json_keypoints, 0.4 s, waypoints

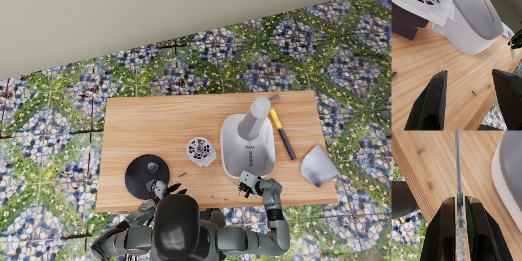R 187 -227 103, 11 56 -82, 86 -47 -20, 7. L 179 30 131, 55 -80 -26, -60 -59 55, 39. Camera 66 -42 1169, 34 1 -94, 0 -100 -1
{"right": {"points": [174.0, -293.5, 201.6, 175.3, -220.3, 105.5, 198.9, -233.0, 100.1]}, "left": {"points": [113.4, 125.8, 162.3, 161.5, 13.0, 147.1, 196.4, 47.5, 115.0]}}

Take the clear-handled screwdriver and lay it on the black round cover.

{"right": {"points": [173.0, -216.7, 207.7, 201.7, -118.0, 144.9, 216.1, -129.3, 137.0]}, "left": {"points": [82.0, 96.3, 121.6, 149.9, -4.0, 145.2, 186.2, 30.5, 116.4]}}
